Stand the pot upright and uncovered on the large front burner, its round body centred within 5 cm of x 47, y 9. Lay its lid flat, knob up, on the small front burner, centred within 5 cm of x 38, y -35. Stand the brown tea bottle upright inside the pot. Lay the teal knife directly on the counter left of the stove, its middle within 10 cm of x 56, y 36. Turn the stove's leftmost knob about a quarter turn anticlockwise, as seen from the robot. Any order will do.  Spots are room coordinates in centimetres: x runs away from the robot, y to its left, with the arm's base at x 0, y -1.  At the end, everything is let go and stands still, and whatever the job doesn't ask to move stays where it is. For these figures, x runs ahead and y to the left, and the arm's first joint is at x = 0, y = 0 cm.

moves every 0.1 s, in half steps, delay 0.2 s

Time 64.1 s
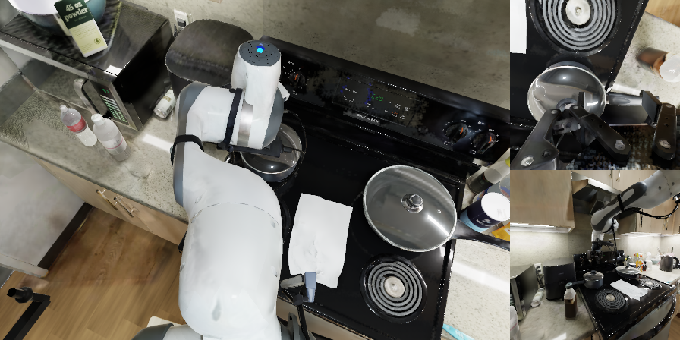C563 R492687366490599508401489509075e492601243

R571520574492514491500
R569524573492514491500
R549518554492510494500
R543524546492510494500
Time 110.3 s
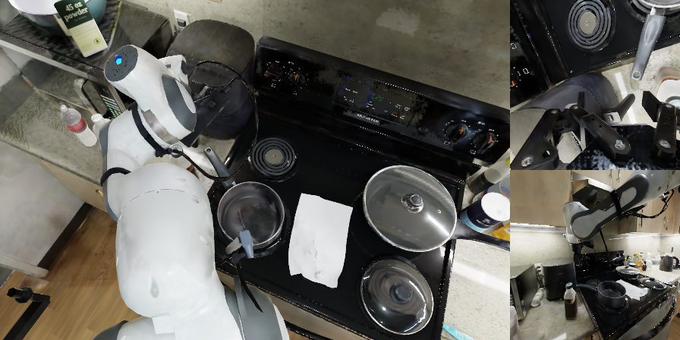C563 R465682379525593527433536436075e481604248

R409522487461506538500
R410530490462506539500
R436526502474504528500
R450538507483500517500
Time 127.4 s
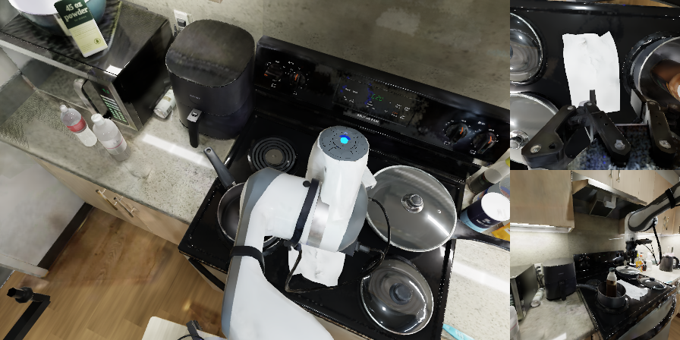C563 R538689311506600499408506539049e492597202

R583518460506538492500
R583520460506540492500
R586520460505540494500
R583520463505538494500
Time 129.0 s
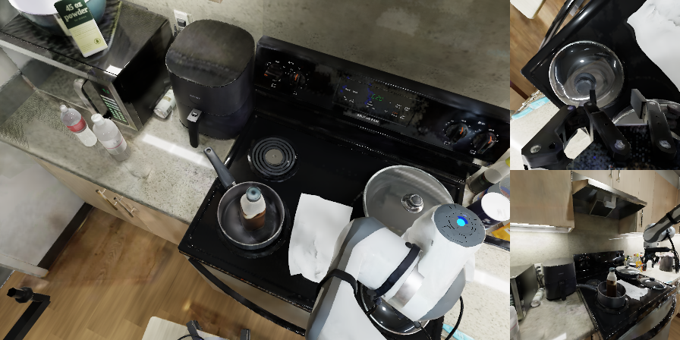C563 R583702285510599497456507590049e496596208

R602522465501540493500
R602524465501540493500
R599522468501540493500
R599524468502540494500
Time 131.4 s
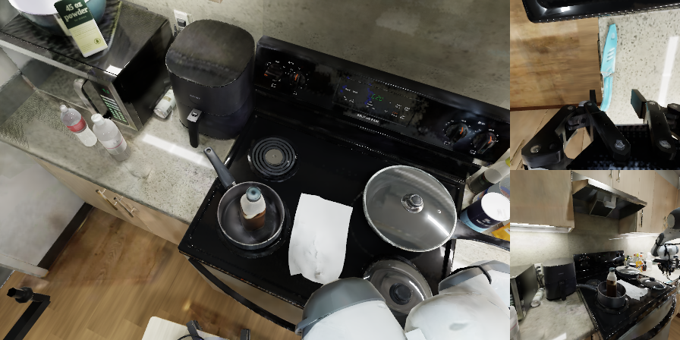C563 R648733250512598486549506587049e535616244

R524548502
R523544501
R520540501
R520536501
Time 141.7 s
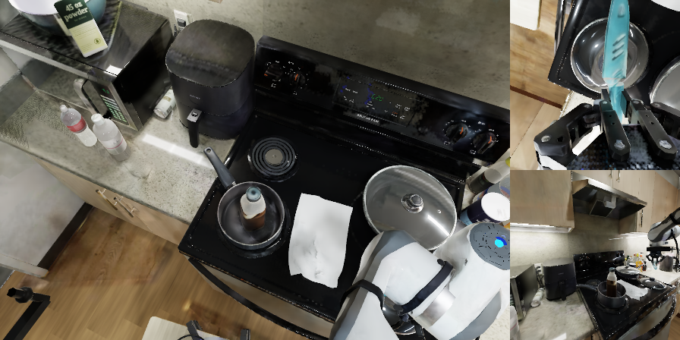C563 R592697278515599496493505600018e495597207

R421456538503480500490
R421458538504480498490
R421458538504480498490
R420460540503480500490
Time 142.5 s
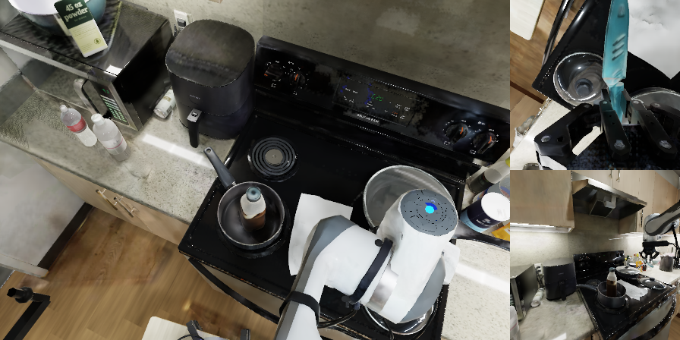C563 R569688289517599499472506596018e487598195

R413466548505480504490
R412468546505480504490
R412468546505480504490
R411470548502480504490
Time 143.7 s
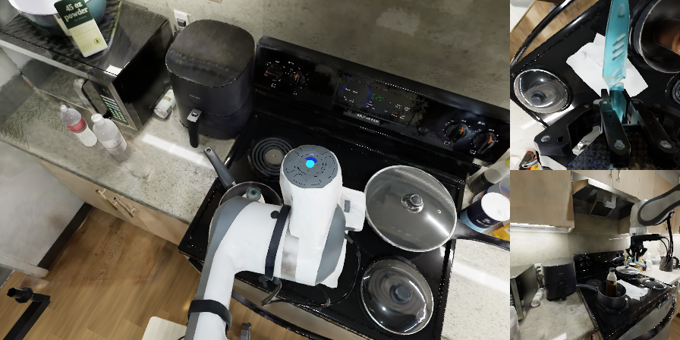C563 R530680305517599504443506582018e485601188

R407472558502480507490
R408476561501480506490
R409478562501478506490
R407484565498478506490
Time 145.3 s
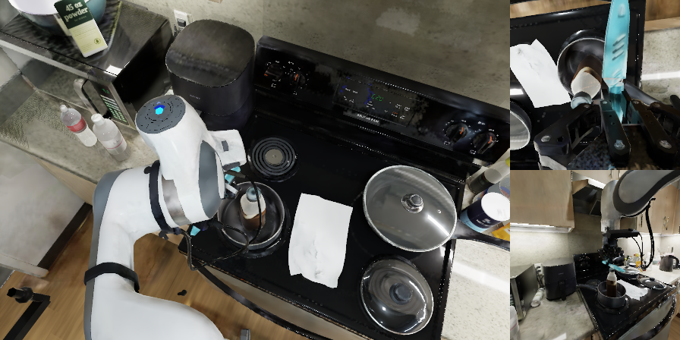C563 R477677329514599510413508548018e486597205

R403532591501464508490
R406534591501464508490
R410540592501464508490
R415544593501464508490
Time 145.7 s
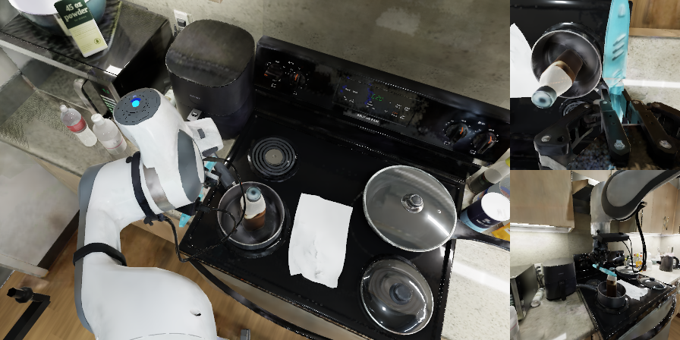C563 R466681336512599512407507535018e486596213

R418548593502464507490
R422554591502464507490
R424560591503462505490
R431560586503464505490
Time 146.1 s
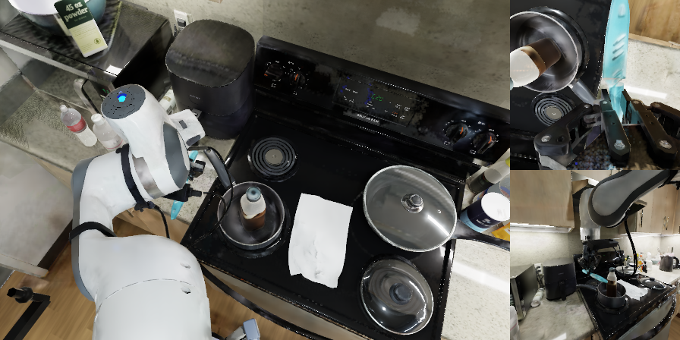C563 R455687344509599513402506519018e485597223

R446546575503472505490
R454540568503476505490
R462534562503480505490
R463532557503480505490
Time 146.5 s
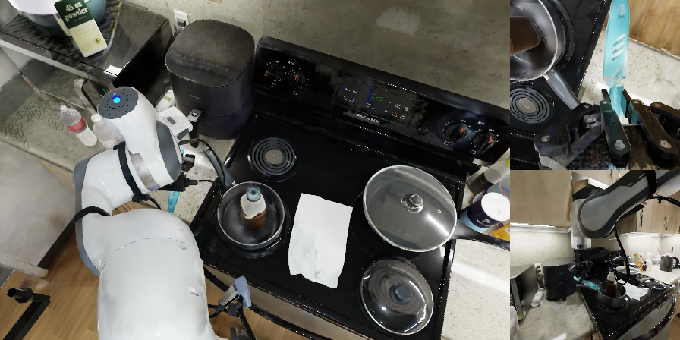C563 R447696351506599514400506503018e483599234

R465530554503482505490
R468528551503484505490
R473524548503486505490
R474520546503488505490
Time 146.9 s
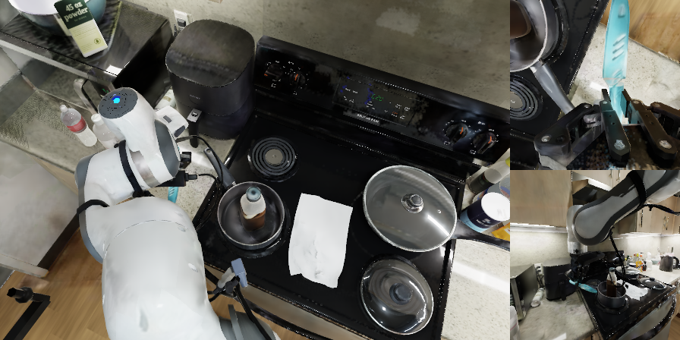C563 R444700354505599514400506497018e483600238

R476518545503490505490
R474518544503490505490
R474518544503490505490
R477514540505490507490
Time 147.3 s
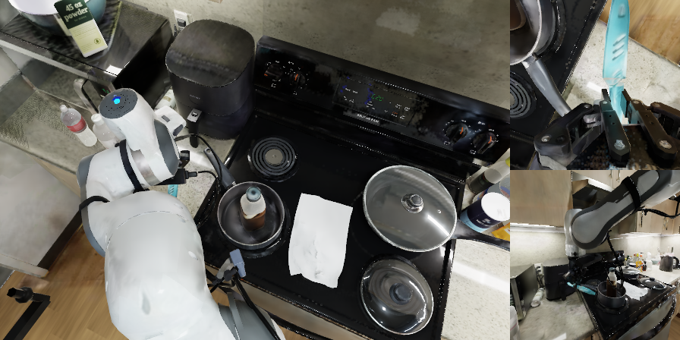C563 R443703356505599513400506493018e482601241

R481510539505492507490
R485506534505494507490
R486504533503496505490
R486504533503496505490
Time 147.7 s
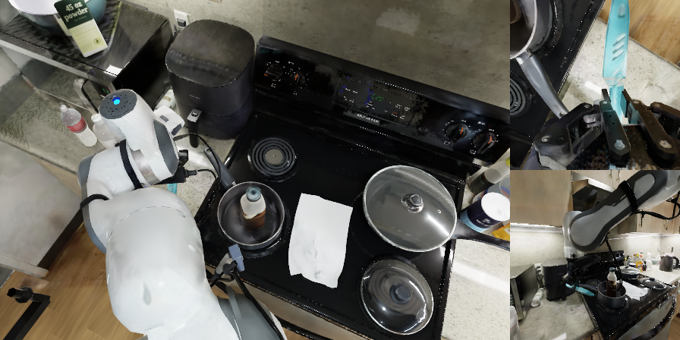C563 R441704357504599514401506490018e482602243

R486504533503496505490
R488506529503496505490
R493506520
R497504510
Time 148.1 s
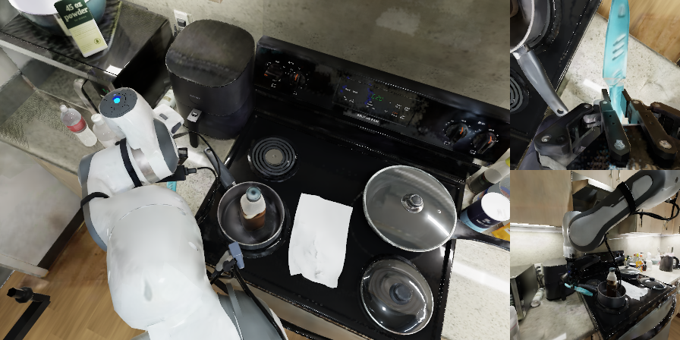C563 R441704359503599515401505489018e482602244

hold
hold
R503496497
R501496496
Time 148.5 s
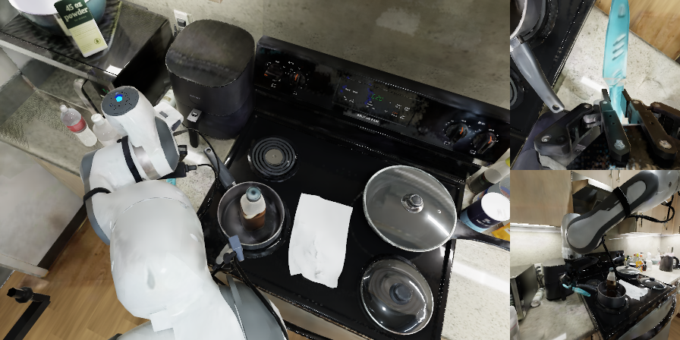C563 R440705361502599516401504488018e482603246

R501498496
R501498496
R501498496
R501498496
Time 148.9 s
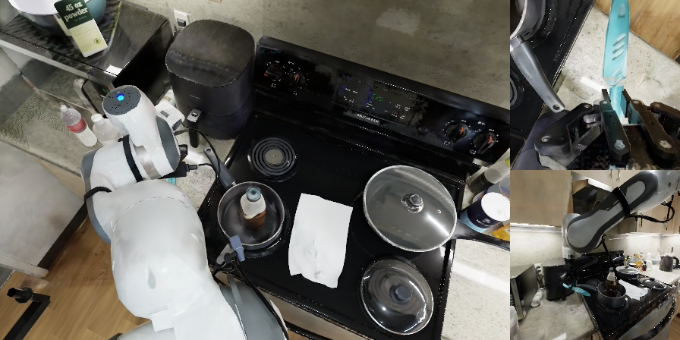C563 R440705361501599516401503488018e482603246

R501498496
R501498496
R501498496
R501498496
R501498496
R502498494
R502500494
R502502494
R503502497
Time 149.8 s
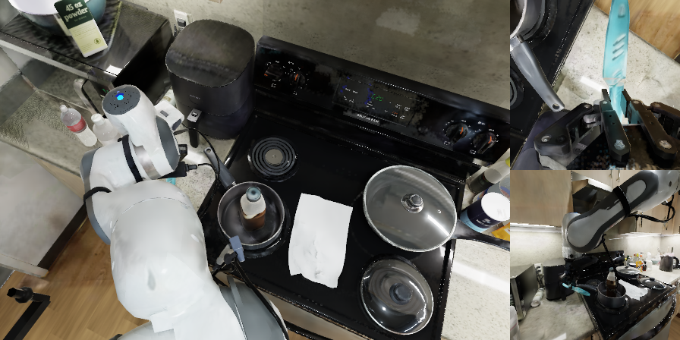C563 R440705361501599516401503488018e482603246

hold
hold
R492526509500498500490
R482554519500494500490
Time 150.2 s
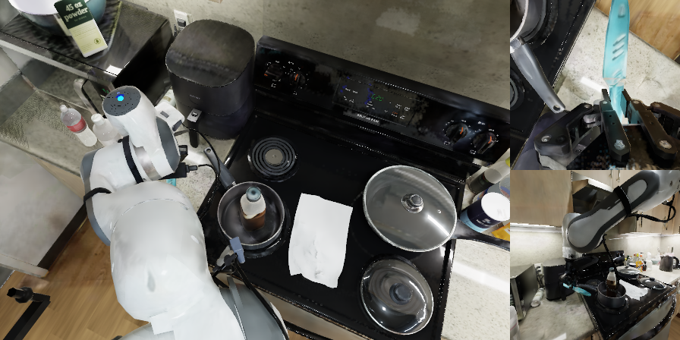C563 R440705361501599516401503488018e482603246

R478570526500492500490
R473590535501490498490
R473600542501488498490
R474596544503488497490
R474596544501490498490
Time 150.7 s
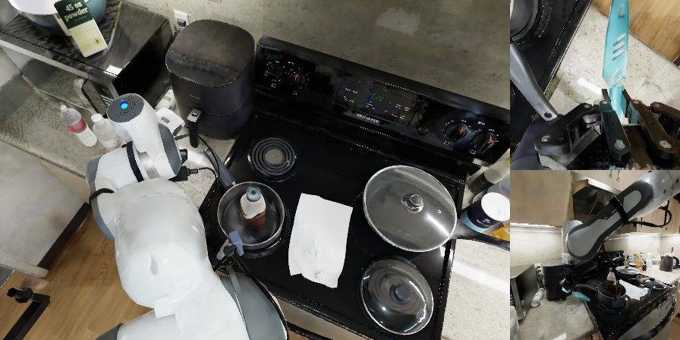C563 R438714362500599515401502485018e481605251

R473596545503492497490
R476590545503494497490
R479594545
R480600546
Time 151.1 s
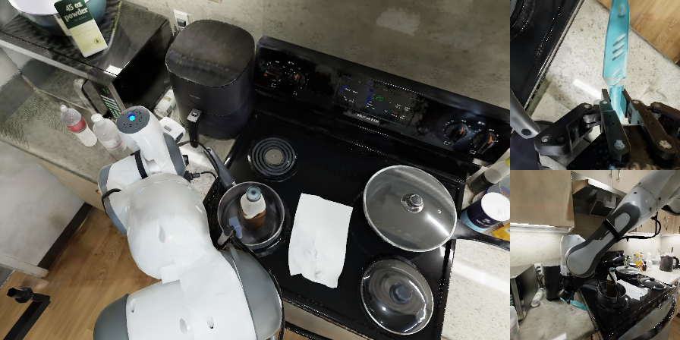C563 R436726364499599515402502481018e481609258

R483596543
R483600543
R484604541
R485598540
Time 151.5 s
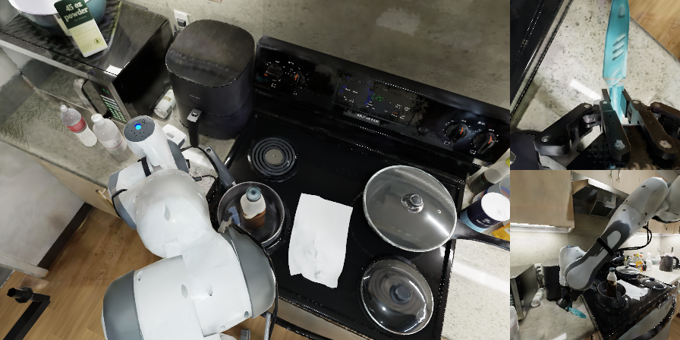C563 R434740367499599515402502479018e479616266

R488588537
R489576535
R489556532
R490544528
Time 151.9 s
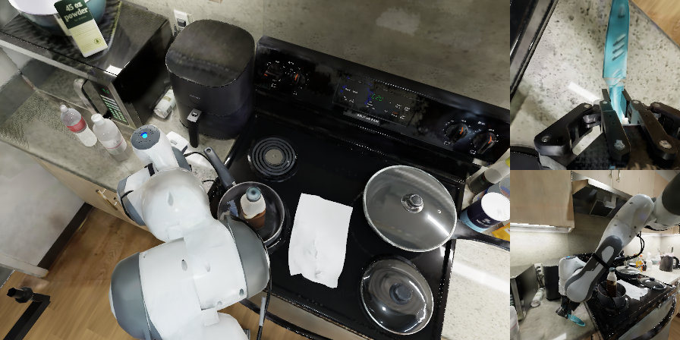C563 R433750369498599515402501479018e478621272

R490532525
R492526522504502495490
R493522520502502494531
R495520519502502494530
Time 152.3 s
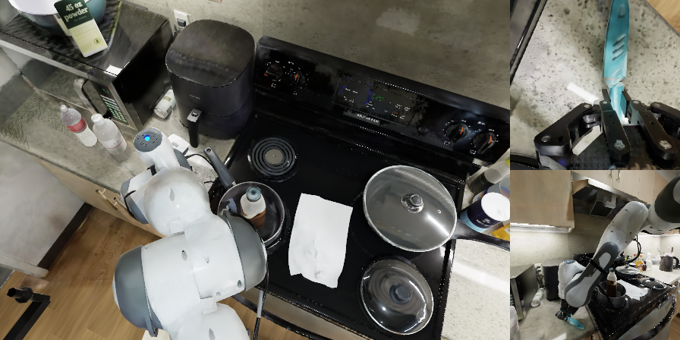C563 R433754371498599515402501479018e477624274

R495520519502502494530
R494520516502502494521
R496522515502502494513
R495520512
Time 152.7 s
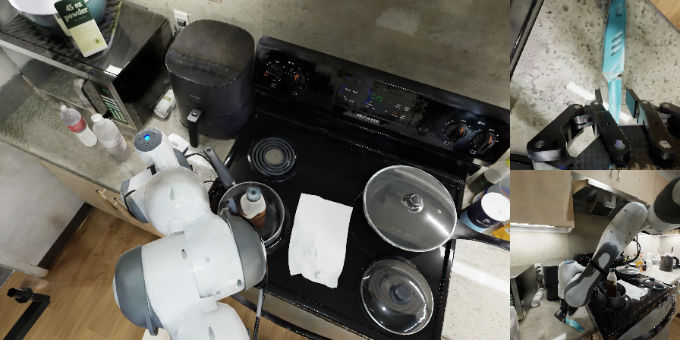C563 R433755371498599515402501479040e476625275

R497516510
R499508507
R502500504
R503496500
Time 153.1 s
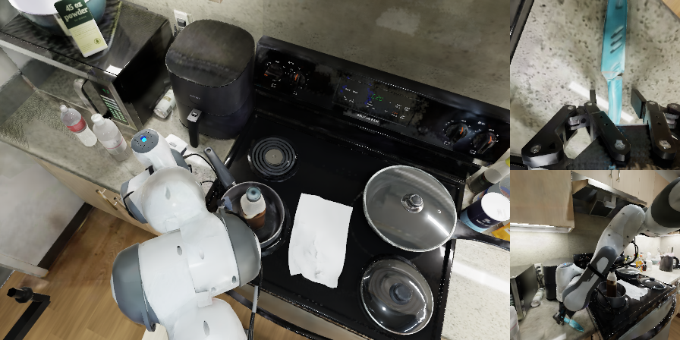C563 R432758373500599516402504480049e475627276

R503494497
R502496494
R502496494
R502478491
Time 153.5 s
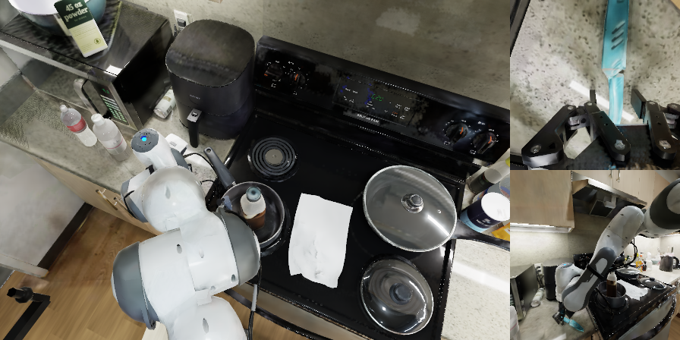C563 R432758374501599516402504480049e475627276

R502460488
R503426484
R504396477
R504376467
R503368459
R506406458493498502500
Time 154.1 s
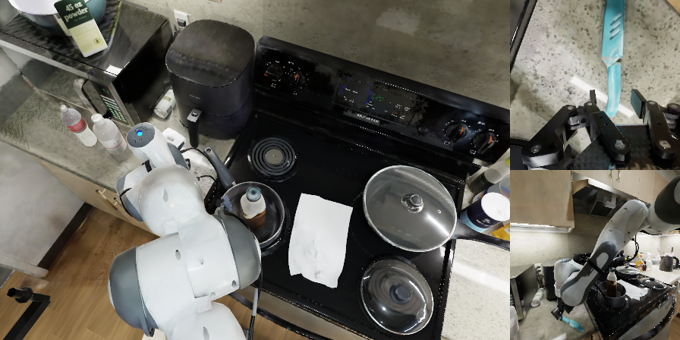C563 R431749375501598518402505480049e475624274

R509444461493496502500
R510480466493496502500
R509500471495496503500
R508504475495496503500
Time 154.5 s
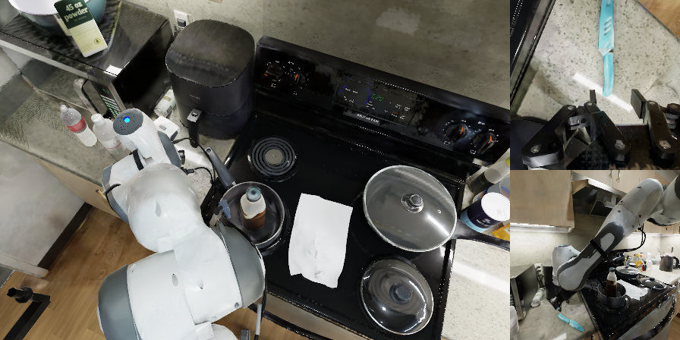C563 R431735373502598519402506481049e476617267

R505500478495496503500
R503496484
R501492490
R501492493
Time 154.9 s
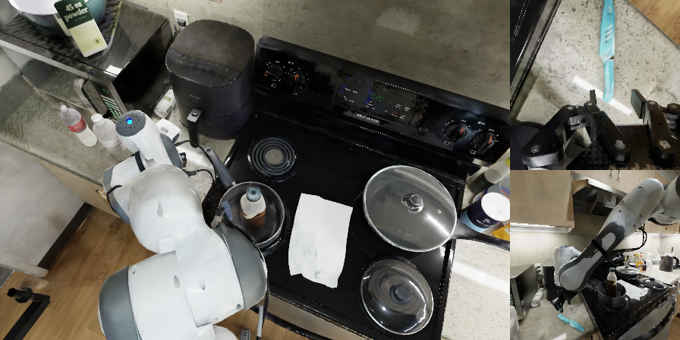C563 R432736371501599516402504480049e477616266

R500496497
hold
hold
hold
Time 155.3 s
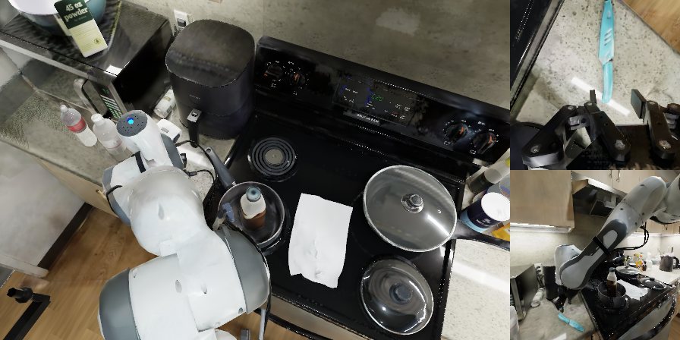C563 R432735370500599516402504479049e478615265

hold
hold
hold
hold
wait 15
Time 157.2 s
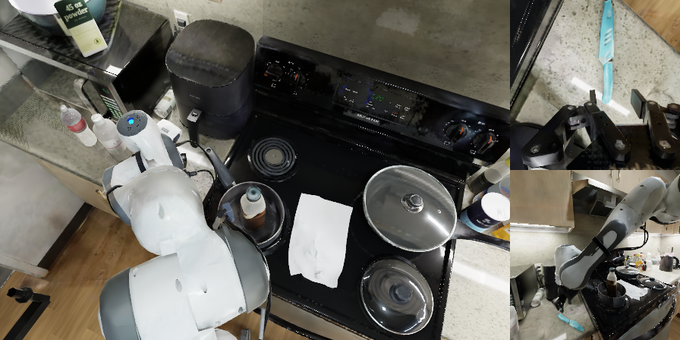C563 R432735370500599516402504479049e477616266

hold
hold
hold
hold
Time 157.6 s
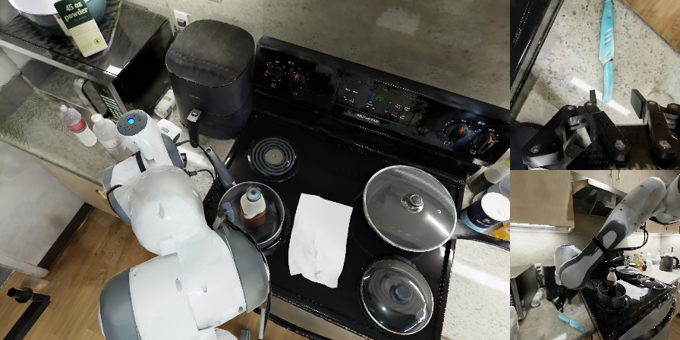C563 R432735370500599516402504479049e477616266

done
